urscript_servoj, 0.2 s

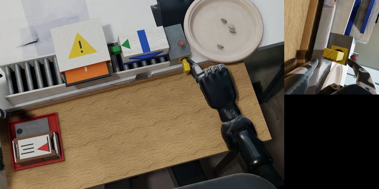R joints -24 -12 13 36 -77 -5 -48, 537 -126 25, 83 39 -39, 31 26 91, 48, tips -16 77 179, -17 142 189, -23 86 125, -40 84 125, -57 84 117. L joints -41 50 -4 -2 26 23 -61, 485 327 174, 9 -62 -78, 99 11 2, 81, tips 21 76 170, 20 173 173, 26 105 118, 46 107 114, 62 108 107. Camera 123 74 1121, 31 -5 -95, -17 -99 0
servoj([-0.4175, -0.2016, 0.2202, 0.6355, -1.3491, -0.0939, -0.8429]) # right
rq_move(119) # right
set_thumb([-0.016, 0.077, 0.179]) # right
set_index([-0.017, 0.142, 0.189]) # right
set_middle([-0.023, 0.086, 0.125]) # right
set_ring([-0.040, 0.084, 0.125]) # right
set_little([-0.057, 0.084, 0.117]) # right
servoj([-0.7165, 0.8662, -0.0780, -0.0386, 0.4455, 0.4081, -1.0719]) # left
rq_move(35) # left
set_thumb([0.021, 0.076, 0.170]) # left
set_index([0.020, 0.173, 0.173]) # left
set_middle([0.026, 0.105, 0.118]) # left
set_ring([0.046, 0.107, 0.114]) # left
set_little([0.062, 0.108, 0.107]) # left

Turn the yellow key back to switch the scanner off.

servoj([-0.4188, -0.1941, 0.2226, 0.6278, -1.3525, -0.0891, -0.8357]) # right
rq_move(254) # right
set_thumb([-0.012, 0.086, 0.178]) # right
set_index([-0.016, 0.131, 0.188]) # right
rq_move(23) # left
